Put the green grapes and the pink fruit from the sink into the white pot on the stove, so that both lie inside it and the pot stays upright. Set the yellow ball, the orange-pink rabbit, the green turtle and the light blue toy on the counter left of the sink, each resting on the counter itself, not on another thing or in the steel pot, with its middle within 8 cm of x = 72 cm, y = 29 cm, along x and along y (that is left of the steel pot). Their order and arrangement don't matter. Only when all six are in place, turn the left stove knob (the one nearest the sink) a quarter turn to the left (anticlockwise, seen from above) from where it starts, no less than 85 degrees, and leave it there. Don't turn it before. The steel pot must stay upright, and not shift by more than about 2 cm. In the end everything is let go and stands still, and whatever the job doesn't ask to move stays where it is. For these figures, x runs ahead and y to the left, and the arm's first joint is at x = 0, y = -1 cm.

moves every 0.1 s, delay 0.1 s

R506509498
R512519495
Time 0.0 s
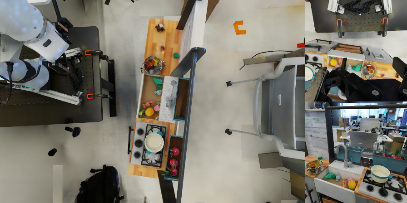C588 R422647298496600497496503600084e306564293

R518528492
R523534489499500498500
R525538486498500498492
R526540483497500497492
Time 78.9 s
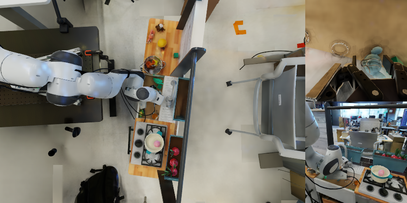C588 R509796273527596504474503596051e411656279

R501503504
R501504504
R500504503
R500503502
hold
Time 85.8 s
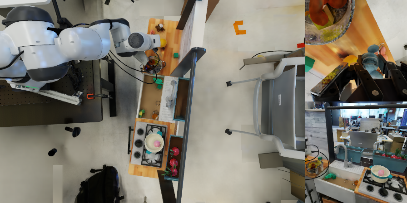C588 R497759354521593531422496563032e412621297

R507520508500495499490
R507518507500496499490
R506514506500496499490
R506510505499496498490
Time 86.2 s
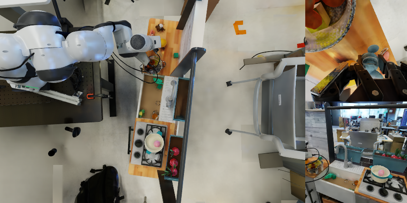C588 R498766356520593532422496562032e413628298

R505508505499496498490
R505506504499496498490
R505506503499496498490
R505506502499497498490
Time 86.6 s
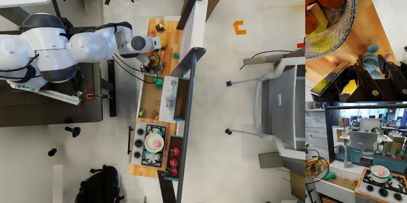C588 R498769357520593532421496562032e414632298

R504506502499497498490
R504503503499497498520
R504500503499496498520
R504499503499496498520
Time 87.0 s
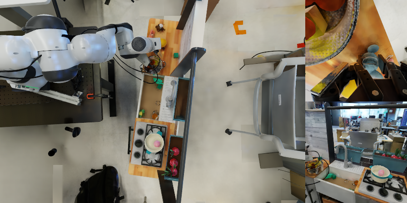C588 R498771356520593532421496562034e414634299

R503499503499496498514
R503498502499497498505
R503497503499497498500
R503497502
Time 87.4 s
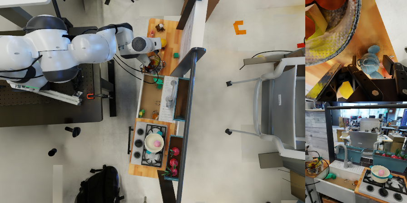C588 R499772357520593532421496561051e414634299

R502497501
R501498500
hold
hold
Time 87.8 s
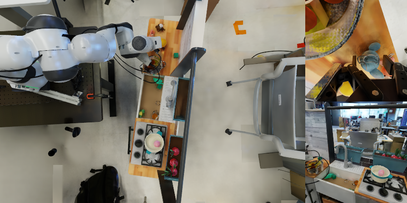C588 R499771357521593532420498559051e414634299

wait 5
R499491499
R498483497
R496473495
R493466494
R489460487499502502500
R486457481498503504500
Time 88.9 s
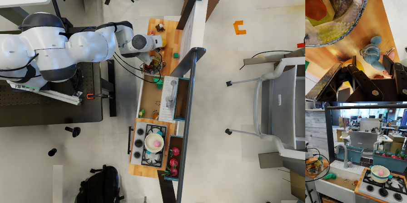C588 R501766357522592531419499559051e413630299

R483459469495507506500
R480461460492510508500
R478466453490512510500
R478469452489512510500
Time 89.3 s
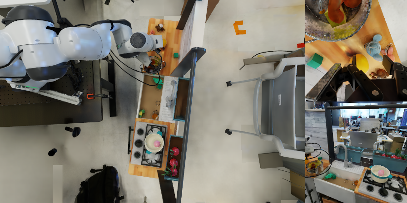C588 R501756348522594526422501563051e411619297

R479474461491511509500
R480478462491512509500
R479482461491513509500
R480485461491513509500
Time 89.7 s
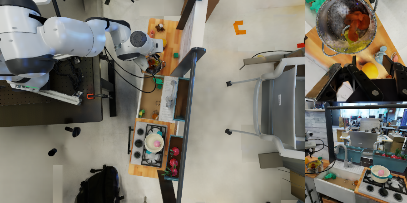C588 R498749335517598514428503570051e407609299

R481487459491513509500
R482490458491513509500
R483492457490513509500
R484496456490513508500
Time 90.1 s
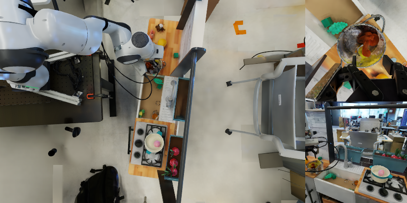C588 R496746321512599501436506577051e405604301

R485499456490513508500
R486502456490513508500
R489502470493510506500
R492504471493509506500
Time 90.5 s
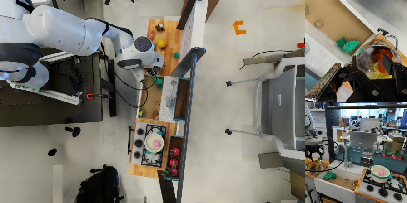C588 R493746306505599490445511583051e404603303

R493507468492509506500
R494511462491510507500
R496511472493508506500
R498515471493508506500
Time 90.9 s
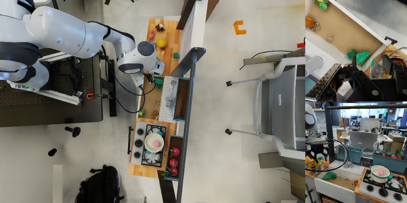C588 R491746295499598483451515586051e405604303

R498517468492509506500
R498518462491510506500
R499516472493508505500
R500517471493507505500
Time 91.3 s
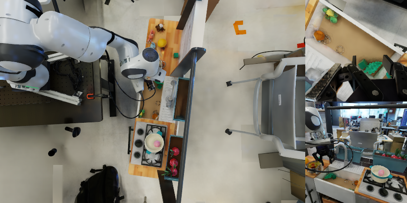C588 R490749284493597476457519588051e407607302

R500519469492508505500
R499520462491509506500
R500518472493507505500
R501520471494507505500
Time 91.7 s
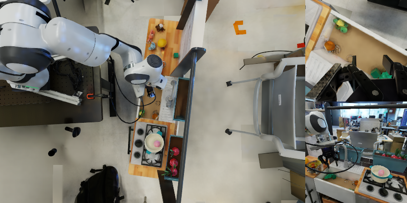C588 R490752273487594469463524590051e409613301

R501521469494508505500
R500523463493509505500
R501521471495507504500
R500524473496506503500
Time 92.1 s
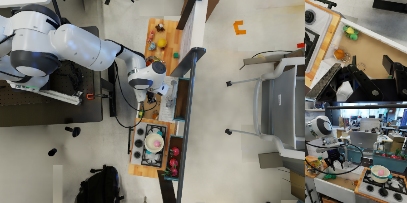C588 R489756263481591464467529590051e411619300

R499526477496505503500
R497526478496505503500
R497525481497505503500
R498521486498504503500
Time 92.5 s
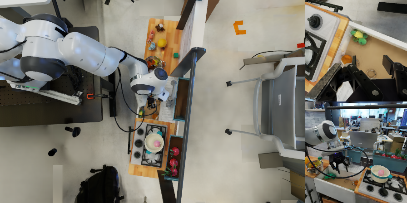C588 R489761255478590461470532590051e413626298

R498519490499504502500
R497518494499503502500
R496517496500503502500
R495517498500502502500
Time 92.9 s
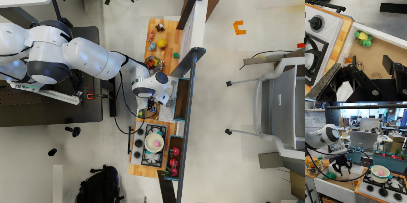C588 R489764250477589460471533590051e413631296

R495516498
R495516498
R495516498
R496513499
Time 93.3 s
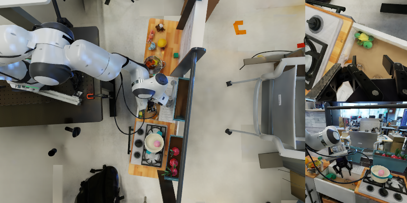C588 R488767249476588460471533590051e414633296

R497511500
R498509501
R498508502
R497508502
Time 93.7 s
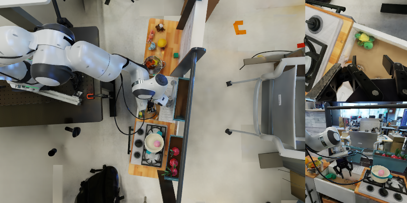C588 R488768249476588460471533590051e414634295

R497508502
R497508502
R497506502
R499503503
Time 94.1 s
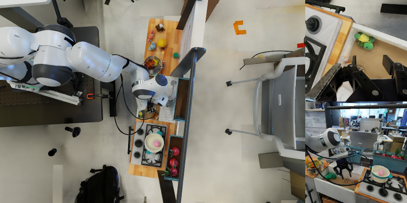C588 R488770248475588460472533590051e414636295

R500501502
R500499502
hold
hold
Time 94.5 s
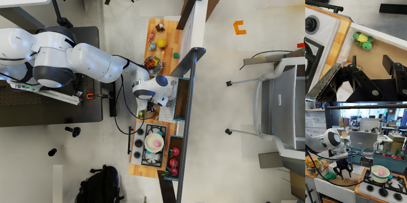C588 R488770249475588460472533590051e414637294

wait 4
R494511495499501500500
R490523490499501499500
R487535485
R488541482
R495533485
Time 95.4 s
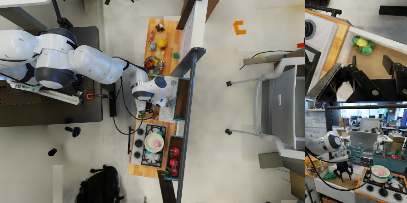C588 R484775247473588460473533591051e414639293

R500530486500498497500
R504525488500498497500
R505522490500498497500
R506521491500498497500
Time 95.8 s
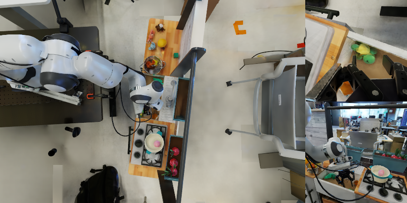C588 R480783243472587460474533591051e414645291

R506519492500498497500
R506517493500498497500
R504517493500498497500
R503516494500498497500
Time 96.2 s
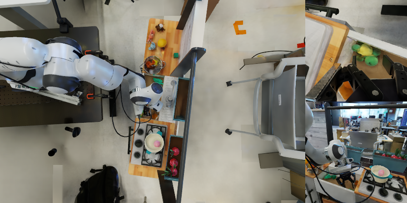C588 R480787241473588460474533591051e414648290

R503516494500498498500
R502515494
R502514494
R502511495
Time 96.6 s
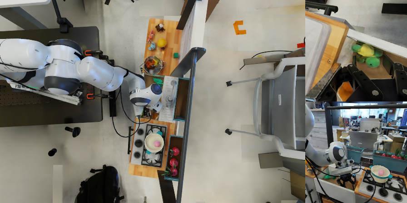C588 R480790240473588460474533591051e413651289

R502509496
R502507497
R502506498
R502505498
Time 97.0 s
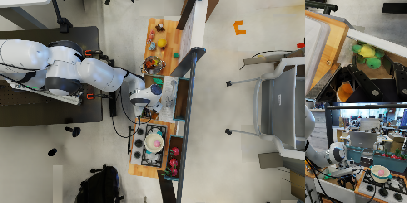C588 R480791240474588460474533591051e413652288

R502505498
R502505498
R502504498
R502502498
R501500498
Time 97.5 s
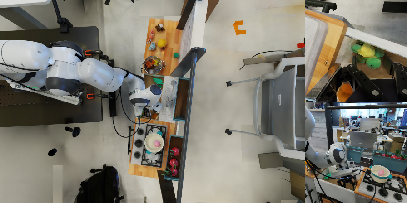C588 R480792240474588460474533591051e413653288

hold
hold
hold
hold
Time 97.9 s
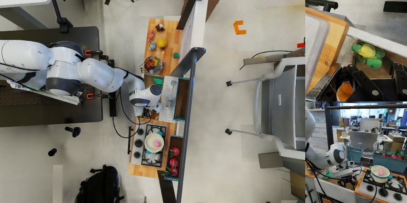C588 R481792239475588460473534590051e413654288

hold
R500499501500500500460
R500499501500500500460
R500499501500500500460
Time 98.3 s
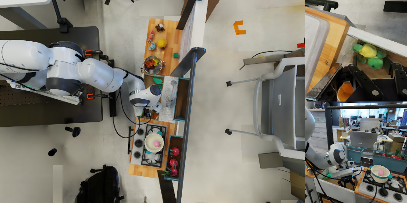C588 R481792239475588460473534590047e413654288

R500499501500500500460
R500499501500500500460
R500499501500500500460
R500499501500500500460
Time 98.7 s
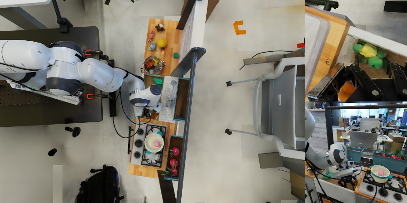C588 R481792239475588460473534590043e413654288

hold
hold
hold
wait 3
R497501501501501500460
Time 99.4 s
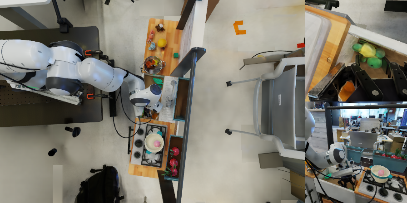C588 R482792239476588459472534590040e413653289

R496503500501501500461
R494503497501501501469
R493502494500502501477
R493502493500502501481
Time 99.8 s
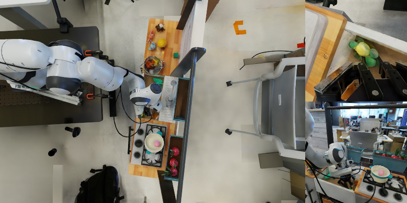C588 R482792241477588460472534590019e413653289

R493502494500502501481
R493502494500502501481
R493502494
R493502494
R493502494
R493502494
R496496497
R499490500
R502483504
R504477507
R508469512
R510463515
